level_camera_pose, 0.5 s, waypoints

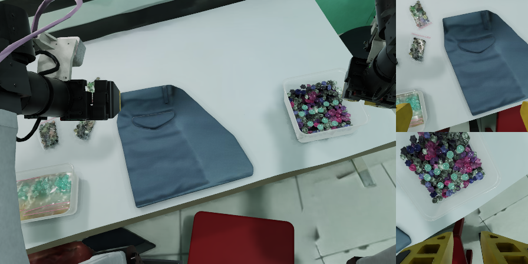R 257 523 323, 3 98 20, 94 4 -33, 23. L -259 421 288, 1 88 47, 100 1 -5, 94. Camera 725, -11 88 45, 99 12 0
R564631331503598520594504467023 L435605322501588547600501495094

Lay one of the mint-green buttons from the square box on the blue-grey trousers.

R559661352499600498570499428024
